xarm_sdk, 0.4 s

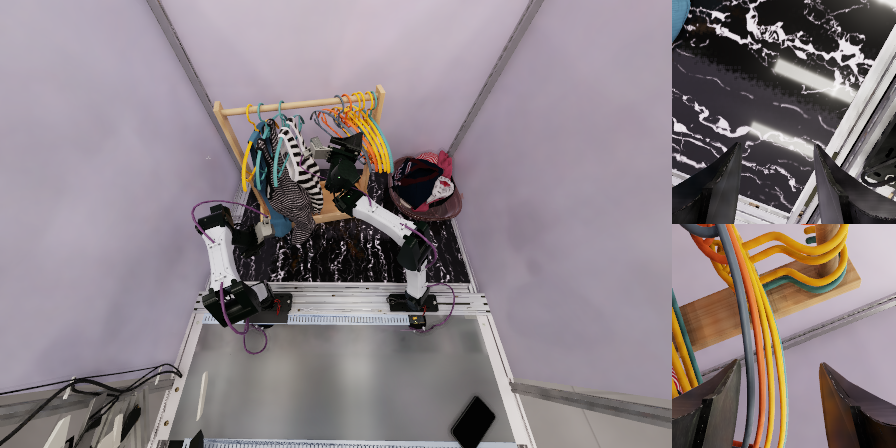R 433 -49 487, 94 -20 26, -30 -23 93, 45. L 173 333 180, 24 -43 -87, -92 -38 -7, 45. Camera -180 12 952, 52 1 -86, 1 -100 -1
right.set_servo_cartesian([433.4, -49.5, 487.1, 74.5, -16.3, 82.2])
right.set_gripper_position(446)
left.set_servo_cartesian([173.0, 332.9, 179.7, -175.7, -29.0, -69.7])
left.set_gripper_position(448)

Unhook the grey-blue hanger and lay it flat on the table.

right.set_servo_cartesian([441.5, -38.1, 470.5, 75.4, -14.3, 82.1])
right.set_gripper_position(436)
left.set_servo_cartesian([172.8, 333.2, 179.6, -175.7, -29.0, -69.7])
left.set_gripper_position(443)
